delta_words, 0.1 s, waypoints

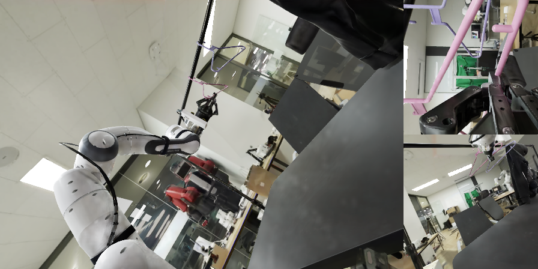R 502 -225 882, 95 1 -30, -1 100 1, 7. Camera 339, 30 -18 94, 52 86 0

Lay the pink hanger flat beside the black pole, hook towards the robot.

R left 6 up 26 near 5 tipright 1 close 7
